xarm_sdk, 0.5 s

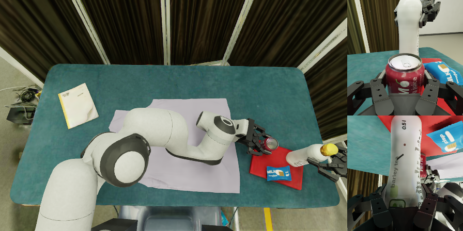R 401 -542 149, 52 72 -45, -81 59 1, 58. L 445 -405 73, -22 -95 -24, -97 23 0, 57. Camera 231 -1 868, 38 2 -93, 7 -100 1
right.set_servo_cartesian([400.7, -542.5, 148.5, 179.3, 63.0, -126.5])
right.set_gripper_position(578)
left.set_servo_cartesian([444.7, -404.9, 73.2, 179.6, -76.2, -102.6])
left.set_gripper_position(575)

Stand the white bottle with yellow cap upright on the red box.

right.set_servo_cartesian([401.9, -542.6, 148.9, 179.5, 62.4, -126.5])
right.set_gripper_position(847)
left.set_servo_cartesian([444.9, -406.3, 77.2, 179.3, -75.6, -102.9])
left.set_gripper_position(850)
